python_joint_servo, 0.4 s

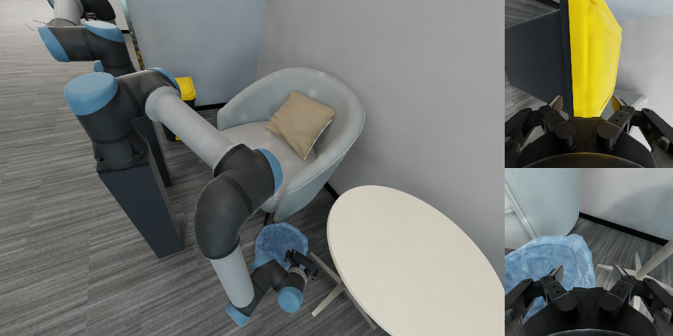R joints -243 7 62 -151 -37 -103, 582 -671 342, 68 44 -59, 56 -83 4, 85. L joints -86 -10 83 -136 -149 26, 37 817 464, 87 -17 -46, 47 -1 88, 85. Camera 161 -823 1242, 33 59 -74, 92 -38 11
right.servo_j([-4.245, 0.124, 1.089, -2.637, -0.639, -1.796])
right.gripper.move(0.085)
left.servo_j([-1.497, -0.180, 1.455, -2.377, -2.600, 0.460])
left.gripper.move(0.085)

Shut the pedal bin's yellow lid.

finish()
